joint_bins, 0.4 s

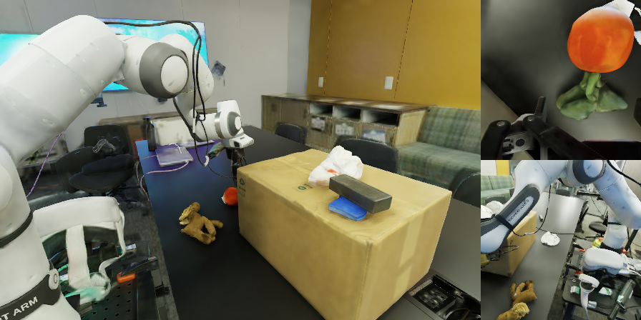R joints 24 50 18 -82 -27 132 81, 591 427 120, 11 -8 -99, 47 88 -2, 89. Camera 242 -427 560, 36 87 -35, 92 -39 -4

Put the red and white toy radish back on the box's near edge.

128 128 127 127 127 130 128 255
